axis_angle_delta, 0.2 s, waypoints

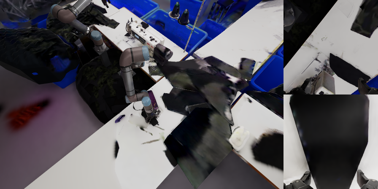R -167 -907 8, -3 -42 -91, 100 -8 0, 87. L 309 364 410, 25 -29 -93, 75 66 0, 88. Camera -502 -1123 1360, 30 34 -89, 74 -67 -1

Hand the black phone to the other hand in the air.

right position: 0.0 1.0 0.0; rotation: -0.92 0.05 -0.40 0.1; gripper: 4.8
left position: -2.0 0.9 -0.5; rotation: 0.11 0.07 -0.99 13.7
